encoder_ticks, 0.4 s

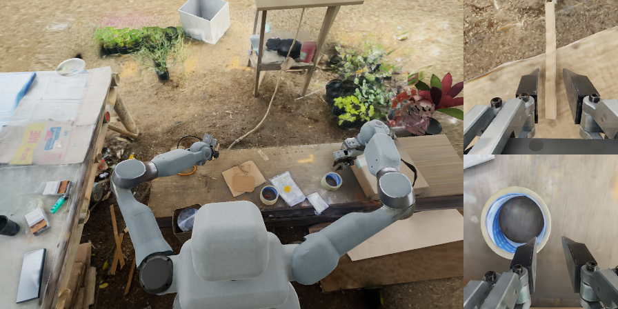R joints 54 27 -113 56 31 29 -76, 458 -561 101, -3 20 -98, 98 18 0, 25. L joints 151 64 -90 -78 -125 25 -29, 652 51 12, 47 -19 -86, -37 -93 0, 22. Camera -88 -4 1252, 50 -3 -86, -8 -100 -2
2661,2352,757,2686,2403,2383,1180,25,3768,2781,1020,1155,624,2329,1722,22

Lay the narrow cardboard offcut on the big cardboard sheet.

2661,2352,757,2686,2403,2383,1180,26,3770,2785,1023,1159,624,2330,1720,0
